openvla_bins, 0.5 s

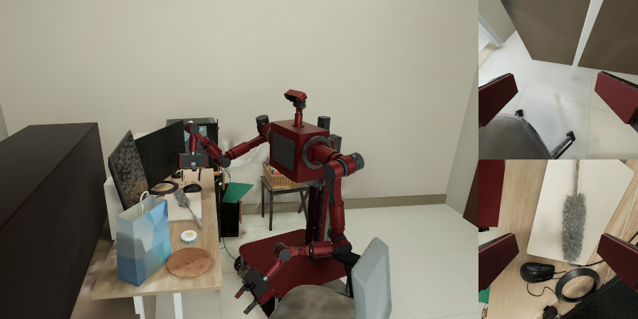R -274 112 1790, -9 97 21, -89 2 -46, 91. L 14 646 1408, -67 74 -6, -41 -30 86, 92. Base. Camera 866, 0 -94 -34

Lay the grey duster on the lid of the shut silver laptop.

130 126 128 128 128 128 255 128 128 128 128 128 128 255 128 128 128
